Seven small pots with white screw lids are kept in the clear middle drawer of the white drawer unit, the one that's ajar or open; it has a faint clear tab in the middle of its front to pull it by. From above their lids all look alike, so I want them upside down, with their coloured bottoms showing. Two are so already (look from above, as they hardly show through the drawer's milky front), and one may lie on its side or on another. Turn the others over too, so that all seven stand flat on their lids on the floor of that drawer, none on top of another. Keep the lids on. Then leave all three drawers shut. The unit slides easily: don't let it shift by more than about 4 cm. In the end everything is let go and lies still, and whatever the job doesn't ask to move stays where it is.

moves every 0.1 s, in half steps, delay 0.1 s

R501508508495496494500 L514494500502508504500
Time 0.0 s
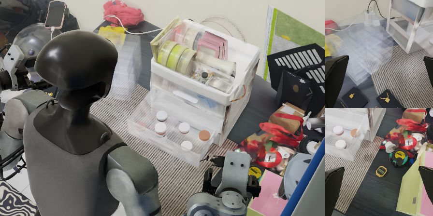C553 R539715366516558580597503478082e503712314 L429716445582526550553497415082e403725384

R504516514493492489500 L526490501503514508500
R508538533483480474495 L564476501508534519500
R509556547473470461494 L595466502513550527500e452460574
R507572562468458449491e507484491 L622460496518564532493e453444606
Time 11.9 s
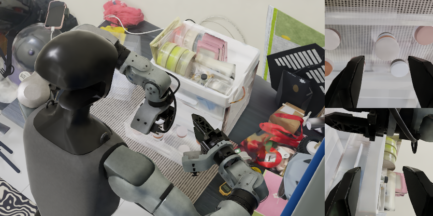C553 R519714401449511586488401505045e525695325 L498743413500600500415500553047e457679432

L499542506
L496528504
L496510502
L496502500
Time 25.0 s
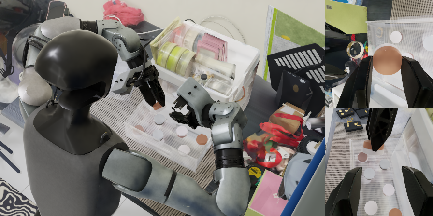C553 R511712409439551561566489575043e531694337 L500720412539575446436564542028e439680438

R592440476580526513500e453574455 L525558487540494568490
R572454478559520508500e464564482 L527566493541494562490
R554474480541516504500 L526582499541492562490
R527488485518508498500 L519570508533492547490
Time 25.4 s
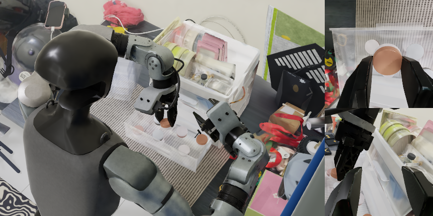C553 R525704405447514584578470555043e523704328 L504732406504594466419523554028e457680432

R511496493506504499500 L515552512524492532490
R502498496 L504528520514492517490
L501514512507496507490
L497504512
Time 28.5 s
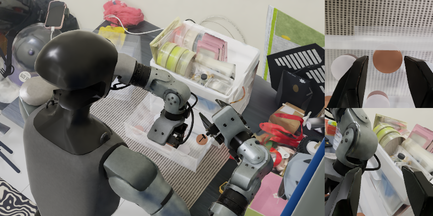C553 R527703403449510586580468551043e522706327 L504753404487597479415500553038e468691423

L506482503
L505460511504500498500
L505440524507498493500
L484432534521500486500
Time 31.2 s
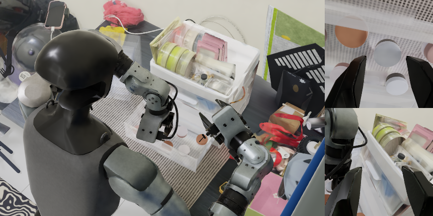C553 R527703403449510586580468551043e522706327 L498751414501600501407500537043e459682431

L498510496
L497502494
L495502492
L497502492
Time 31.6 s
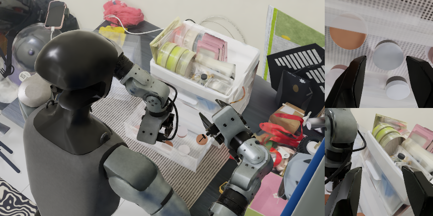C553 R527703403449510586580468551043e522706327 L498753415501600501407501536043e460683431

L497502494
L497502494
L497502494498500502475
L497502494498500502475
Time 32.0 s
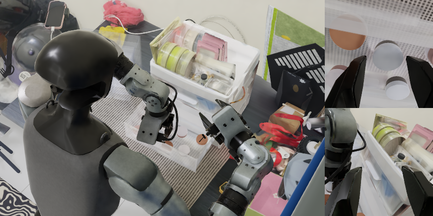C553 R527703403449510586580468551043e522706327 L498753415501600501407501536038e460683431

L500502496498500500485e496510502
L500502496498500500490e496510502
L500502498498500500490
L500502500500500500490
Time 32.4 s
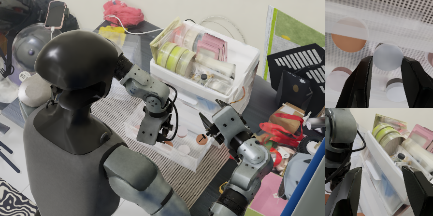C553 R527703403449510586580468551043e522706327 L498753414501600500407501536028e459684431

L498494498
L498484498
L498462498
L502440500
L502424498491500487490
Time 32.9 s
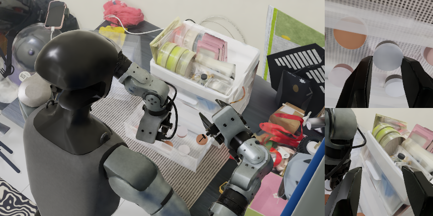C553 R527703403449510586580468551043e522706327 L498750414501600501407501536028e458682432

L500420496481500476490
L498420496469498459490
L501418490462500446490e393500534
L501426490457500438490e386518527
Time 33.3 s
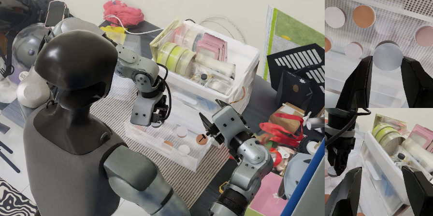C553 R527703403449510586580468551043e522706327 L497737416517598490407520531028e447677436

L502434486457504436490
R490504503498494504500 L505444487458504434490
R483508506495490509500 L503452488458502434490
R459520515486480522500 L501458490456502434490
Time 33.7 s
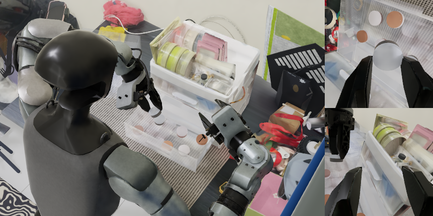C553 R527703404448511585579468552043e523706328 L497727416551579467421559518028e428680439

R440530523478470535500 L501458492456500434490
R421538529471462544500 L500458498456498434490
R415544530465458548500 L498456500458498434490
R415546528465458548500 L494458503461498438490e481554490
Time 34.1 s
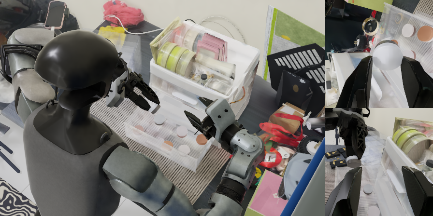C553 R517707408432508573572489568043e524707334 L498721415576543452449586497028e419687437

R418544525465458546500 L494460503461498440490e491560489
R437534517474468535500 L496464502471498453490
R455526511481478524500 L499468506482498464490
R476516505489488513500 L496482504490498481490
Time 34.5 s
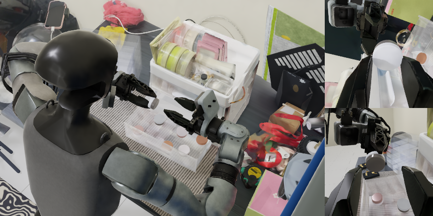C553 R505713412417501556555517582043e525711343 L497715415585507448478595477028e418695436

R486506504495494507500 L498492500495500492490
R494500503 L498496500
R494498503
R494498503
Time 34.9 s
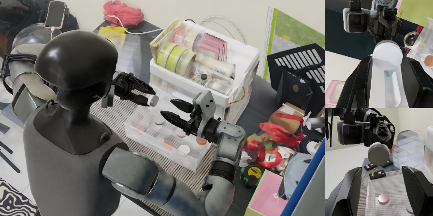C553 R503715412415500553552522582043e524712345 L497714416586501448484595474028e418697436

R494496503
R496496502
R498498500
hold
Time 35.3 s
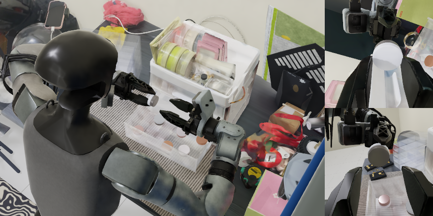C553 R502714413415499553551522583043e524712345 L497714416585501448484595474028e418697436

hold
hold
R487500506
R473500511
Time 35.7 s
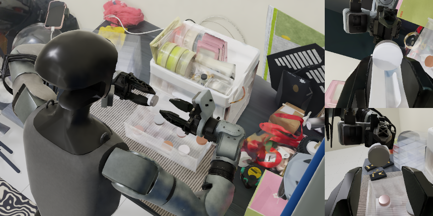C553 R502714413415499553551522583043e524712345 L497713416585500448484595474028e418697435

R458498519
R454500521
R464502518
R477504513
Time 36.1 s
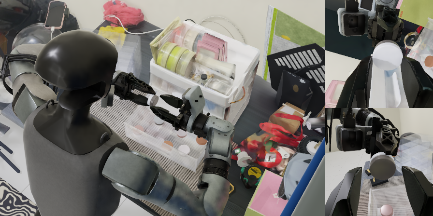C553 R496714416415498552551522583043e523713346 L497714416585500448484595474028e418697435

R494504505
R504502502
R506502499
R506502499
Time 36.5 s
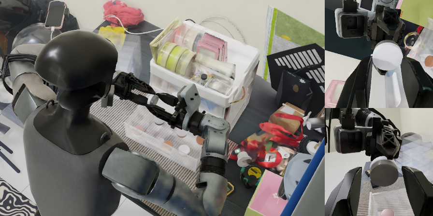C553 R494714417415498552551522583043e523714347 L497714416585500448484595474028e418697435

R504502500500500498475
R504502500500500498475
R504502502500500498485
R502502500500500498490
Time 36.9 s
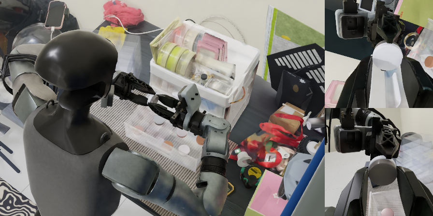C553 R494714417415499552550522583029e523713347 L497713415585500448484595474028e418697435

R502502500500500498490
R502502500500502498490
L498502500500500500516
L498500500500500500516
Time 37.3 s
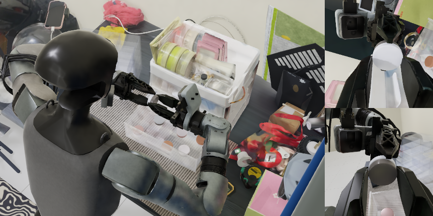C553 R494714417415499552551522583029e523713347 L497713415585500448484595474030e418697435

L492500505500498500512
L487500509
R496496496504494496490 L470492521498500498500
R493494493505488489490 L459484531497502494500
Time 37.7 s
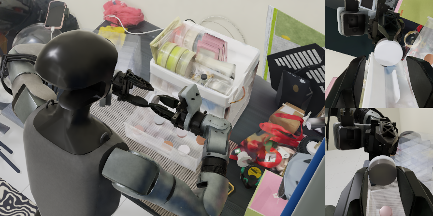C553 R495714417415500553551522583029e523713347 L495713417586500449484595473043e417696435

R490490479511476473490 L457462545491502489500
R487488469513466458490 L459442549486502485500
R482486462518456448490 L471440544486502485500
R479486460518452446490 L482444534488500485500
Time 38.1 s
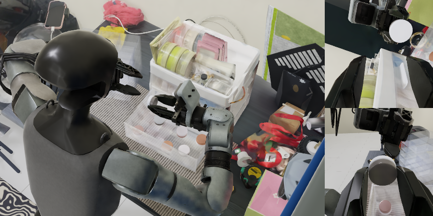C553 R493712413409513540541508591029e526709349 L488707424585493449488594468043e415694435

R486496467518452444490e527446527 L492468519493500491500
R493508475518452444490e524444532 L499484508497500494500
R505530489518452444490 L502494502
R512546501518452444490 L502494500
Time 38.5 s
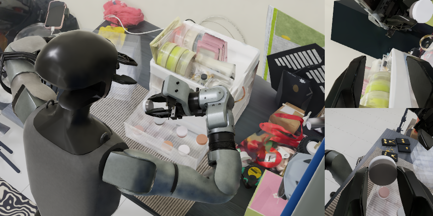C553 R491710408410541516512486598029e531700354 L486702427585487449493593464043e415693435

R521556510518454442490 L502496500
R525560511518454442490
R525564511518452442490
R526564513518452442490
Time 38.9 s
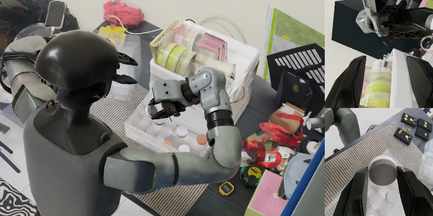C553 R494718410427568499476476594029e531693364 L486702427585486449493593464043e416693435

R528564515518452442490
R528560517518454442490
R530558517519454439490
R530554519521454439490
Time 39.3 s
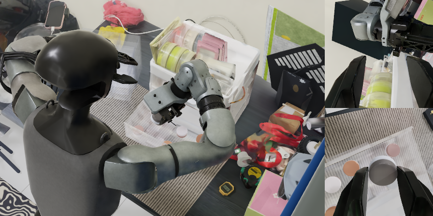C553 R497729412456589491443480579029e529689372 L486702427585486449494593464043e416693435

R530550521522456441490e485476530
R528546521520456443490e485472530
R524538515513466456490
R517530508509476469490
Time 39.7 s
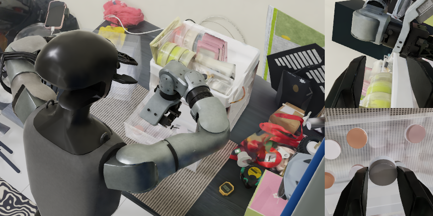C553 R502737415489599496419494559029e526686376 L486702427585486449494593464043e416693435

R511512509506488483490
R507502507505496491490e497486506
R503498508e498486504
R502498504
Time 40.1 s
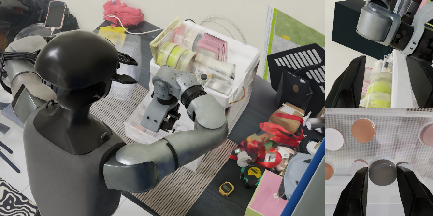C553 R503740416499600498414500552029e525686378 L486702427585486449494593464043e416693435

hold
R500496504
R503496506
R502498504
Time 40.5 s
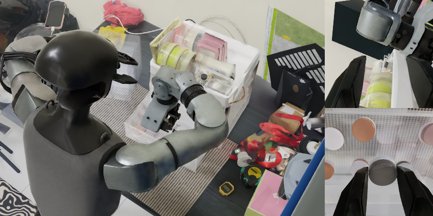C553 R503740416500600499414500552029e525685378 L486702427585486449494593464043e416693435

hold
hold
hold
R498512500
R496524498
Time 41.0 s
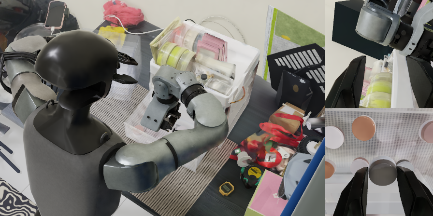C553 R503740416499600499415500552029e525685378 L486702427585486449494593464043e416693435

R498546498
R502560498
R504560500e491520507
R506552501e491516507
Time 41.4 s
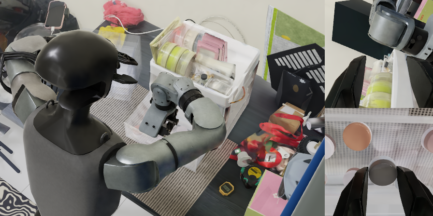C553 R502747416498600499415499552029e524689379 L486702427585486449494593464043e416693435

R506536499
R504522500
R506508499
R504502502
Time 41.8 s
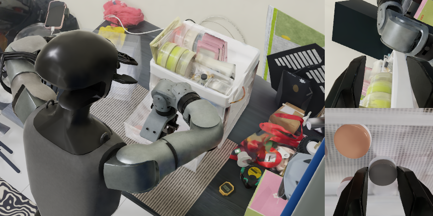C553 R502752416499600499415500552029e523690379 L486702427585486449494593464043e416693435

R504502500498498498514
R502500500500498498510
R502500500500498498506
hold
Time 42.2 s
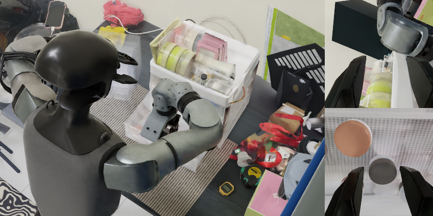C553 R503752417499600499415500552039e523690380 L486702427585486449494593464043e416693435

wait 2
R502494502
R502486504
R504466500
R504450496498502502500
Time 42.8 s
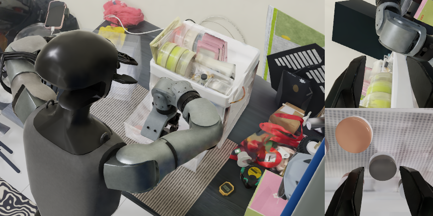C553 R503751417501600499414501552038e524689379 L486702427585486449494593464043e416693435

R516442478500508502500
R526444461498514504500
R542454441500522504500
R543462433500522504500
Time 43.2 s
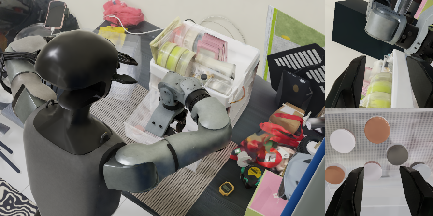C553 R509742413501600499418502557038e528684374 L486702427585486449494593464043e416693435

R534474442500518504505
R520484460498512504505
R504494479e504482481
R499498492e501486494
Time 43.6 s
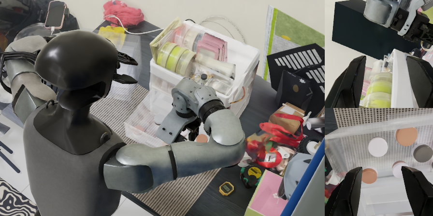C553 R515737404501600499424501565042e532680364 L486702427585486449494593464043e416693435

R497502494
R497506494
R498502496
hold
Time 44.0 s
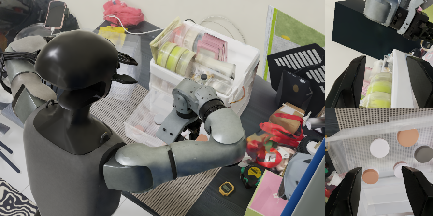C553 R515737403500600499425501566043e533678363 L486702427585486449494593464043e416693435

hold
hold
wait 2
R502518498
R502532498
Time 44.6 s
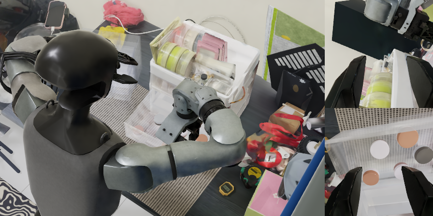C553 R515737403499600498425500566043e533679363 L486702427585486449494593464043e416693435

R504556500
R504570502
R506568503
R508558503
